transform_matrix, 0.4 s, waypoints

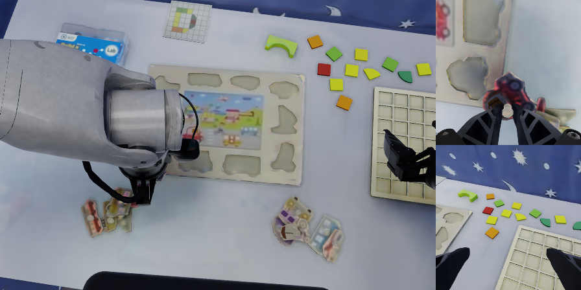R 353 -297 132, 77 24 -59, 27 -96 -3, 82. L 283 140 58, 1 13 -99, -99 -14 -2, 10. Camera 81 -4 794, 33 2 -94, 7 -100 0
right matrix: 0.576 0.271 0.772 0.353 0.136 -0.962 0.236 -0.297 0.806 -0.031 -0.591 0.132; gripper: 0.082
left matrix: 0.138 -0.990 0.006 0.283 -0.983 -0.136 0.125 0.140 -0.123 -0.024 -0.992 0.058; gripper: 0.010

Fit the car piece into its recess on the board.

left matrix: -0.154 -0.987 0.050 0.311 -0.974 0.160 0.158 0.137 -0.164 -0.025 -0.986 0.056; gripper: 0.000
